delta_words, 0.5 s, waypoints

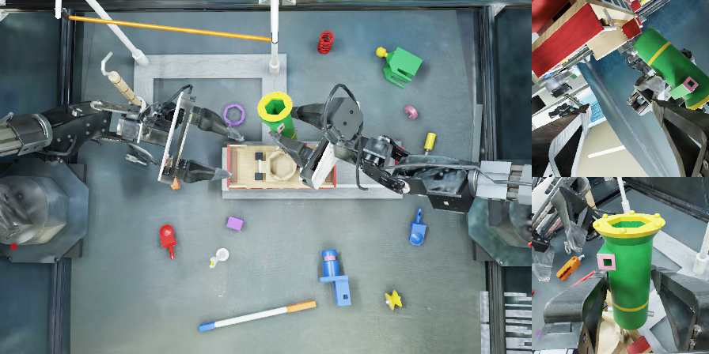R 14 704 148, -84 34 42, 50 21 84, 40. L -71 707 96, 94 26 -22, 32 -46 83, 58. Camera 857, -2 100 8, 100 2 0

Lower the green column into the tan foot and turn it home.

R right 4 up 19 near 66 tipaway 21 cw 3 tipleft 10 close 40 L right 0 tipaway 0
